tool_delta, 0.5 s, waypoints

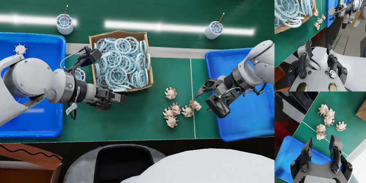R 376 786 133, -43 83 -35, -64 -1 77, 58. L 71 686 113, 84 54 -6, 54 -84 -3, 47. Camera 863, 18 96 20, 98 -19 0

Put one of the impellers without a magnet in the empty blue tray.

R500501503503500498499 L490501507500501500499
